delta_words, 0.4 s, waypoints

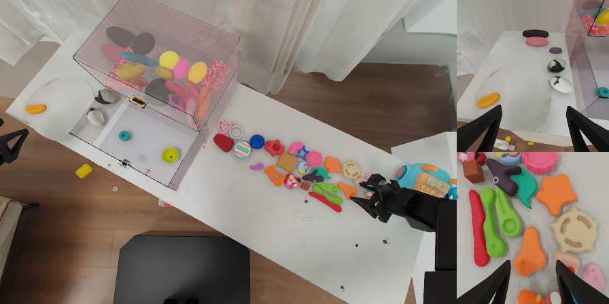R 399 649 38, -38 87 33, 65 0 76, 51. L -556 524 193, 32 47 82, 93 1 -37, 73. Camera 686, 1 97 24, 100 -1 0

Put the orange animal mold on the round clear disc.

R left 4 down 14 near 2 tipaway 0 open 1 L right 0 open 1
